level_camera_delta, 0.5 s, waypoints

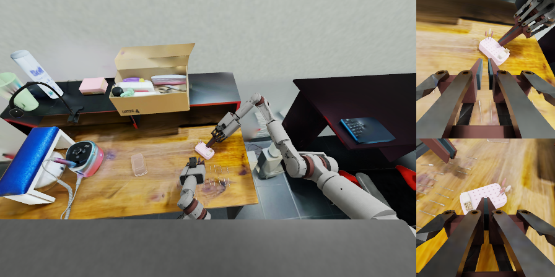R 10 722 470, -63 71 -31, -44 -1 90, 0. L -43 691 363, 5 67 74, 99 -15 6, 10. Base. Head 0 55. Camera 765, 1 82 58, 100 -1 0

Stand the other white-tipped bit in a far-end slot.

R500503498500500499500 L489507415434483494502 B500500500 E500499
